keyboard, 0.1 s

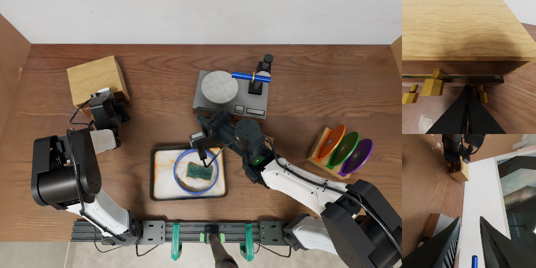R -5 595 275, -72 20 67, -2 -97 26, 33. L -334 753 377, -26 62 74, 94 -2 34, 0. Camera 786, 0 94 34, 100 0 0

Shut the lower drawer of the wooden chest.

R> z2
